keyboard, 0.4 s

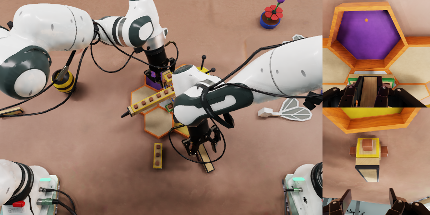R 152 974 183, 28 74 -61, 90 1 43, 69. L 1 975 482, 25 87 -43, 87 0 50, 31. Camera 1042, -1 93 36, 100 2 0

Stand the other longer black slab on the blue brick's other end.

R> d7 f21 s17 L> x31
